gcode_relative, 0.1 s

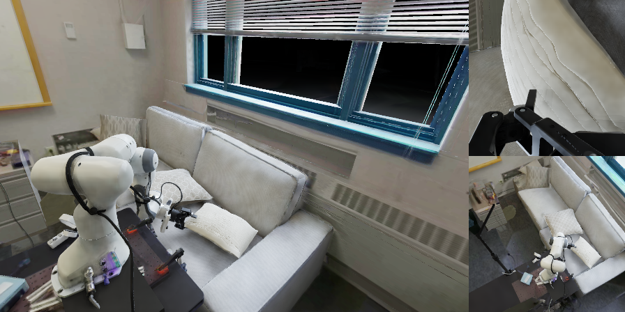R 508 215 79, 65 -69 -33, -23 23 -94, 87. Camera -98 -675 1058, 65 62 -44, 71 -70 5

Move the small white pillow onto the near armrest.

G91 G1 X1.2 Y-1.2 Z-0.2 A0.1 B-0.1 C-0.1 S87.2
